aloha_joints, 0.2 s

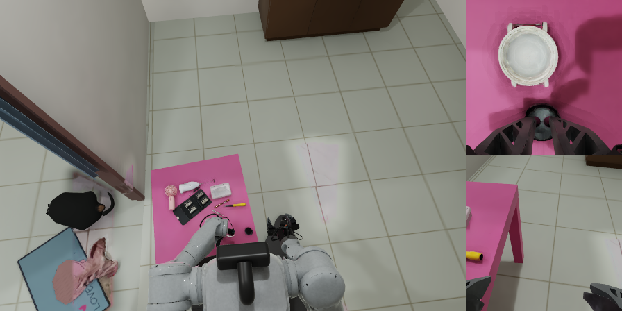R joints -138 -76 86 -108 9 4 -3, 254 -202 173, 80 11 -59, 14 -99 0, 79. L joints 89 -72 -43 -74 61 28 -58, 219 94 13, 0 0 -100, -99 16 0, 10. Camera 23 14 1504, 40 -2 -92, -8 -100 -2
[1.550, -1.263, -0.746, -1.293, 1.057, 0.494, -1.018, 0.12, -2.410, -1.324, 1.508, -1.893, 0.155, 0.065, -0.044, 1.00]

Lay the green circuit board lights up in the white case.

[1.553, -1.251, -0.743, -1.325, 1.062, 0.502, -1.037, 0.10, -2.410, -1.324, 1.508, -1.893, 0.155, 0.065, -0.044, 1.00]
